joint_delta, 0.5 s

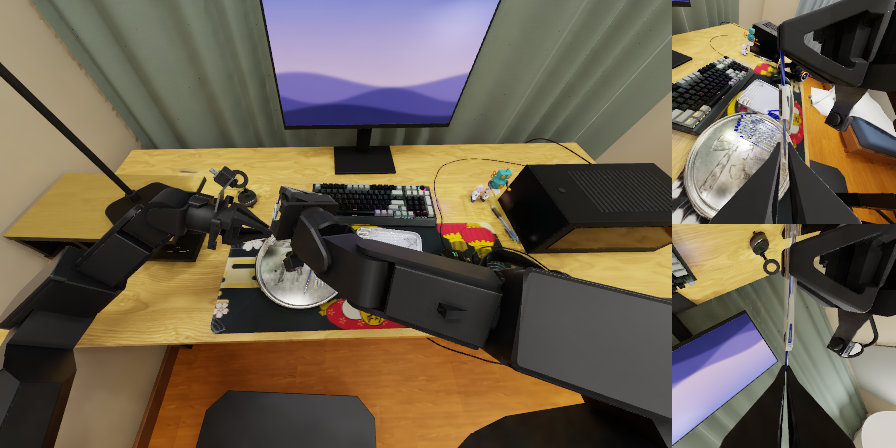R joints -123 42 108 -118 26 29 20, 592 -60 277, 80 59 -12, -46 73 50, 1. L joints 73 -30 -55 94 107 -10 -59, 560 -13 197, 0 -93 -38, -92 -15 37, 7. Torso joints 197. Base. Camera 298 -163 594, 58 2 -81, 3 -100 0

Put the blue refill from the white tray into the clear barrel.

R500500500500507500502500 L500500500500500500500493 B500500500
